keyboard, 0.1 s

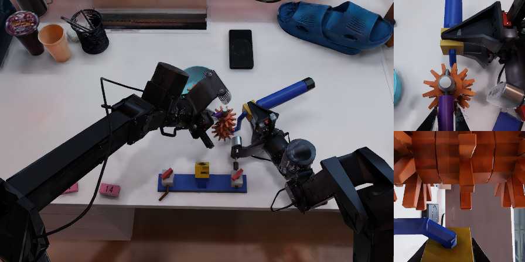R 114 751 444, -48 1 88, -1 -100 1, 34. L 17 691 391, 62 71 33, 48 -1 -88, 13. Camera 843, -2 89 46, 100 3 0

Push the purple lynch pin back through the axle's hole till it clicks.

R> x11 L> x13
